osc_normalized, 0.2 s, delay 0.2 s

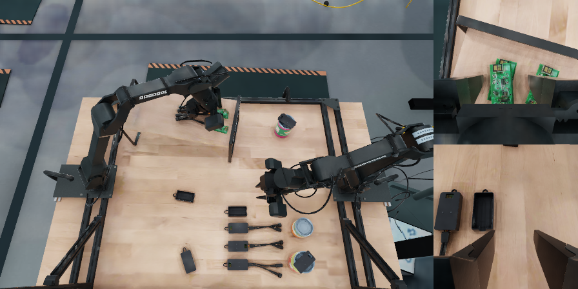R -48 -119 106, -1 64 -77, 100 1 0, 33. L 226 13 158, 4 -43 -90, -99 -11 1, 62. Camera -301 31 1027, 42 0 -91, 1 -100 1

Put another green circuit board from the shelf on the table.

[0.000, 0.000, 0.000, 0.000, 0.000, 0.000, 0.19, -0.001, 0.000, -0.003, -0.013, 0.001, -0.002, 0.49]
